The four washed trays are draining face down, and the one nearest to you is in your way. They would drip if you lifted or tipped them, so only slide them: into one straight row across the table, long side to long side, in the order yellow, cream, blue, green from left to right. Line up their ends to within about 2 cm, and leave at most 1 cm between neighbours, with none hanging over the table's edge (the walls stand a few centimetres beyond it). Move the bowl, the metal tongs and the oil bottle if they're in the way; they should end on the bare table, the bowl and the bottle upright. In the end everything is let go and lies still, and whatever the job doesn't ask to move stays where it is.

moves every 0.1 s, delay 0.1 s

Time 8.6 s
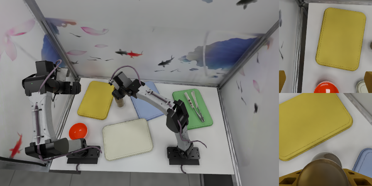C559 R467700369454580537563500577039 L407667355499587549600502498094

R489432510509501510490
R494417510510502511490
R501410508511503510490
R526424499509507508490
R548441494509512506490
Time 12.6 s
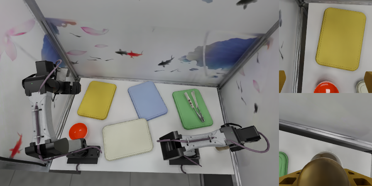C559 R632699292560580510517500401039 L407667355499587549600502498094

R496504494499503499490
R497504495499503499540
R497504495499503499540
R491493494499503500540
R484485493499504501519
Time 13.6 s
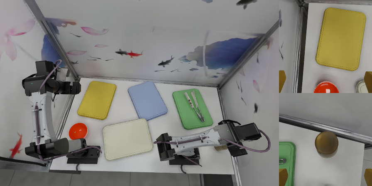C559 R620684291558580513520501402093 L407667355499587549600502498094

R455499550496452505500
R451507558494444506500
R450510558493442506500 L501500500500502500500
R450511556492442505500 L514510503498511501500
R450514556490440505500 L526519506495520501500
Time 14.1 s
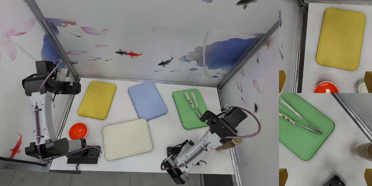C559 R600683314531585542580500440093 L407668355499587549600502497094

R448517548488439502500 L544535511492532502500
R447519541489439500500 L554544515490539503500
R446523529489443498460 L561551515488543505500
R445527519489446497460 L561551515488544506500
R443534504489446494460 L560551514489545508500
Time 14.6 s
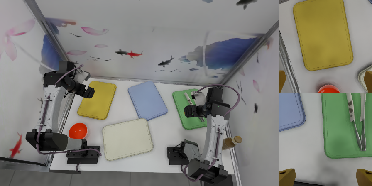C559 R575692334490594533596500528055 L428685361514594531587503451094

R442541493488445492460 L559551514490545509500
R442548481488445489460 L559552514491546510500
R445551477489447486476 L557551515492546511500
R448552474491448484495 L557547518496545512500
R450552475493449482500 L557542523499545512500
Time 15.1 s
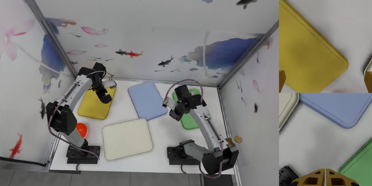C559 R549705331482598512554500584000 L450707366513599506549499413094

R454552475495452482500 L556541522500542512500
R457552476497454482500 L554543521500540511500
R471549480499464485500 L541539516501530508500
R484546484499473488500 L531534513501521505500
R498542488499483490500 L520528512502513502500
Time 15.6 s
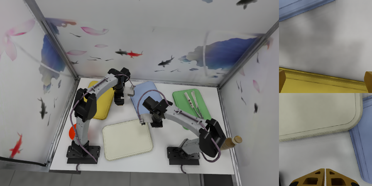C559 R524723323492600500493499600000 L471727372500600497502497400094

R503541490499488492500 L517527511503509501500
R509541491499493493500 L512529507502506500500
R513540492499496493500 L508531503500504500500
R515532492498498493500 L502527498498503501500
R516524492499499493500 L500523496497502502500
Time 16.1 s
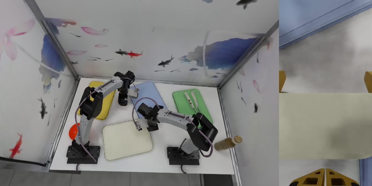C559 R520738322495600500480499598000 L476739376500600501494501400094

R514517493499499494500 L501515496498502501500
R514515493499499494500 L501512497
R514513493499499494500 L501510496
R515511493499499494500 L501508496
R514510493499499494500 L501507497
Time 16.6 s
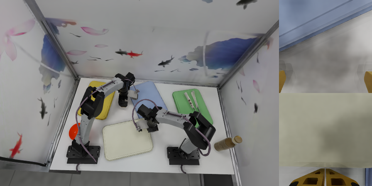C559 R521740322496600500480499598000 L476741376500600501494501400094

R514510493499499494500 L501507497
R514510494499499494500 L501507497
R514510494499499495500 L501507497
R514510493499499495500 L501507497
R514510493499499495500 L501506497
R514510494499500495500 L501504497
R513509494499500495500 L501502498
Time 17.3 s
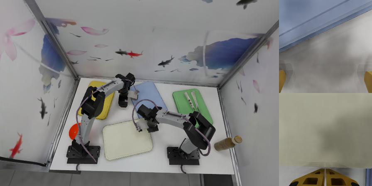C559 R521740321496600500479499598000 L476742376499600500493499400094

R513509494499500495500 L501502499
R513509494499500495500
R513509494499500495500
R513509494499500495500
R511508495500500495500
R507505497500500497500
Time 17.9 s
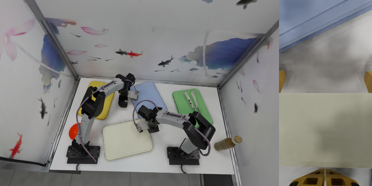C559 R523741320498600499479501598000 L476743376499600499492499400094

R504502499
R503501499
R503501499
R502501499
R502501500
R502501500
R502501500
R502501500
R502501500
L500501499
L500502499
L500503499
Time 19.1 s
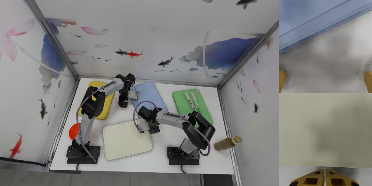C559 R524742320500600499479501598000 L477743376499600499492499400094

L500503500
L500503500
L500504499
L500504499
L500504499
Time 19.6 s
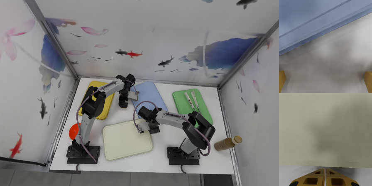C559 R524742320500600499479501598000 L477744376499600500492500400094

L500500500
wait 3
L500501500
R501500501501500499500 L500503500
L513498500500498497500
L527493500499497495500
R500500500 L541492500499497490500
R499500499499500500500 L550492500499497486500
L551492498498497484500
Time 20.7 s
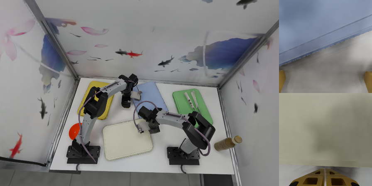C559 R524742320501600499479501598000 L485744375504600499492499400094

L552492498498497483500
L552492496498497483500
L552492495497498484500
L551491495497498484500
L551492496497498484500
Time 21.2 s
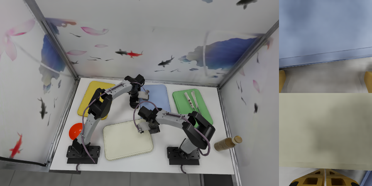C559 R524742320501600499479501598000 L503744374521598498492499400094

L550492495497498485500
L551492495496498485500
L552492495497498484500
R498499500 L552492494497499484500
R498499500 L543494491497499489500
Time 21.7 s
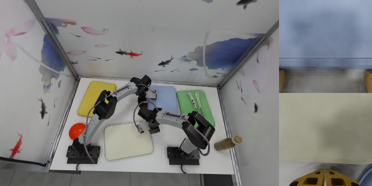C559 R524743320501600499479501598000 L520744374537593497493500400094

R498499500 L535495492497499494500
R498499500 L530496495498498497500
R498499500 L527497497500498498500
R498499500 L520497498
R498499500 L512497497500500499500
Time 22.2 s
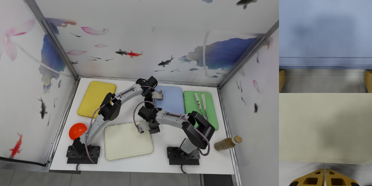C559 R524743320501600499479501598000 L531744372541591497493500400094

R498499500 L503464504502501496500
R498499501 L498432510506502492500
R498499501 L482430503505506495460
R498499501 L467434492504509499460
R500486500 L449458481506517505460
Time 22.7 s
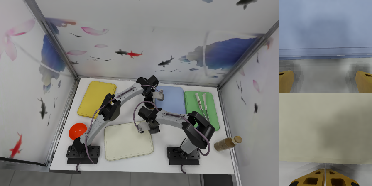C559 R524743320501600499479501598000 L526735368536593492487496401055

R501474499 L438487472507525510460
R496466487502513502500 L429498469509531513460
R489462477504525505500 L425495472511533513476
R482473458504544504500 L424482476514534510494
R479484446503560503500 L425475479516535507500
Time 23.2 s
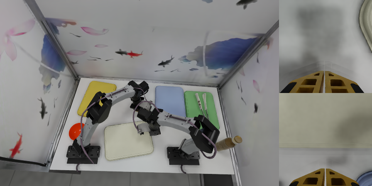C559 R523733311502600499493501600000 L497738350512598483454490412000

R478493437502571502500 L426476479517535506500
R481496434501579502500 L425481476516535506500
R483499435501580501500 L431488477514533506500
R483501435501580501500 L437492478513530504500
R485508447500570501500 L453499485511524502500
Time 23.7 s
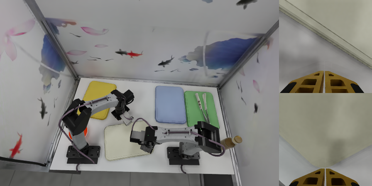C559 R516732289502600500551499586000 L471735336500600492424495435000

R487515458500560501500 L465505490508518501500
R490522476500544502500 L481513498506511500500
R496526492501528501500 L489518502504506499500
R505524500501516498500 L494513504504502499500
R511521503501508496500 L494508504
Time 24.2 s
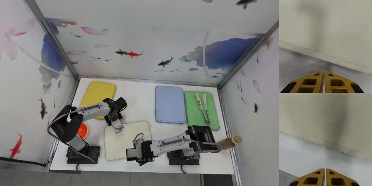C559 R510738275498600498588503547000 L462741331499600498413498451000

R509513503501505498500 L494505504
R508511503501503498500 L495503504
R508509503501502498500 L495501504
R508508503 L495499504
R508507503 L495499505
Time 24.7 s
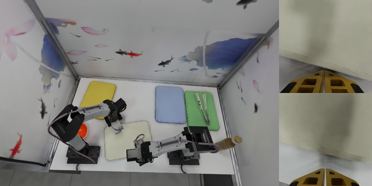C559 R511741275499600498591502542000 L461744331499600499412499452000

R508506503 L496499505
R508506503 L496499504
R506504503 L495499504
R505503502 L495498504
R505503502 L495498504
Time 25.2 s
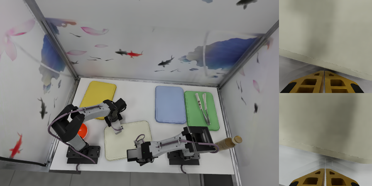C559 R511742275500600498591501542000 L461744331499600499412499452000

R505503502 L496498504
R505503502 L496498504
R505503502 L496498504
R503502502 L496498504
R501501502 L496498504
L496498504
L497498503
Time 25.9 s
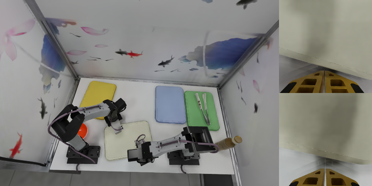C559 R513743275501600498591500542000 L461744331499600499412498452000

L498498502
L499498502
L499498502
L500498502
L500498502
L500498502
L500498502
L500498502
L500498501
L500498501
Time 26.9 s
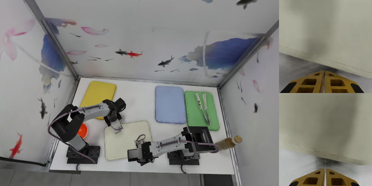C559 R513743276501600499591500542000 L460744332498600499413498451000

L501498501
L501497501
L501497501
R499502498500501500500 L505503498500502500500
R498504497500502500500 L509510495499504501500
R491500504500503502500 L510506491500506500500
R485495511500502503500 L508501487500507499500
R496497522500498501500 L499501489499502498500
R505499530501494500500 L490501492498498498500
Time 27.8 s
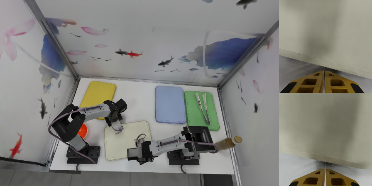C559 R511743279499600499593502538000 L461744332498600503411500454000

R511499537501487500500 L481501492497494499500
R516501545503483499500 L476502491497492499500
R522503545503479497500 L473502480496488499500
R526505543503475495500 L471501469495485500500
R526503538502473496500 L478501457496471500500
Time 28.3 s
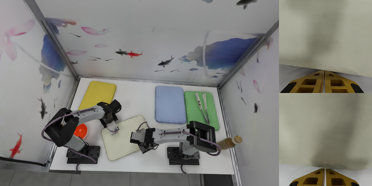C559 R515742293497600498588504547000 L453745329498600503416500446000

R525502534502472497500 L486501450496458500500
R522501529502471498500 L494500447497455499500
R520500527501471499500 L498499446497456499500
R511498531501472500500 L503499446498469499500
R503495536502473501500 L507498447498480499500
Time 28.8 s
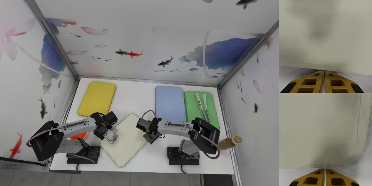C559 R524742308499600499571501570000 L447744309496600502445499416000

R499495537502472501500 L518493450498489496500
R495495539501472501500 L527488452499493494500
R492495540501472501500 L531491452498486494500
R490496540501473501500 L533493451497479495500
R487497537501474501500 L534493454497474496500
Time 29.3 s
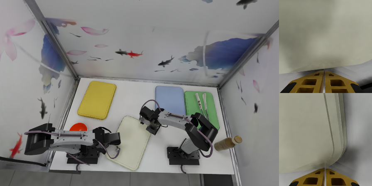C559 R526742322500600500550500587000 L454743289498600503448502414000

R484498535500475501500 L534494456497472496500
R483498528500479501500 L530495463496475497500
R485498522499482502500 L526495470496478497500
R488498513499487502500 L519495480497485498500
R490498508499492502500 L514495486497490498500
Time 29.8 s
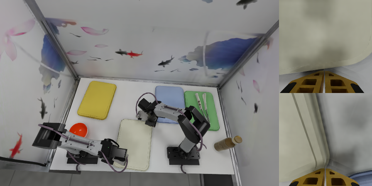C559 R523742332501600502531498595000 L462743278499600503468502405000

R492481505500495503500 L507480491497494498500
R493463506501497504500 L501466492498496497500
R501442507502500505500 L509460488498477496540
R507427510504503507500 L520461483498457495540
R524441509502508505540 L529477480499439497540
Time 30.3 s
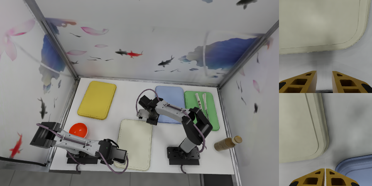C559 R526731332503600500528499596000 L462735277498600502483502401028

R537463507499513503540 L531492479499430499540
R554483509498519501540 L534499477499426500540
R562491512499522502540 L539497474499424498526
R569496511499524502532 L545494471499423496511
R572499509498524502513 L545494471499422497500
